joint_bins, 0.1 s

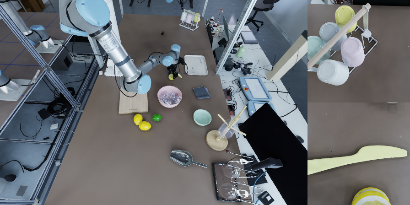R joints 37 -44 73 -81 114 28, 529 -113 19, 0 0 -100, 56 -83 0, 74. L joints -90 -101 -80 -108 -129 -17, 637 824 256, 25 9 -97, 7 -100 -7, 88. Camera 421 -1127 1002, -4 57 -82, 100 7 0

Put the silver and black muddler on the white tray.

128 122 146 117 128 133 210 128 128 128 128 128 128 255
